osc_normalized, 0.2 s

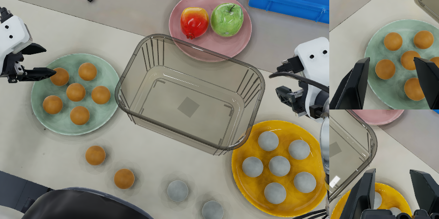R 377 -164 163, 51 37 -77, 63 -77 5, 39. L 304 282 115, 55 -48 -68, -68 -73 -4, 49. Camera 68 -43 695, 35 12 -93, 33 -94 0

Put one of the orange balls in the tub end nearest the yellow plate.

[-0.029, 0.066, 0.035, -0.013, 0.051, 0.053, 0.06, -0.013, -0.062, 0.026, -0.006, 0.036, -0.081, -0.20]
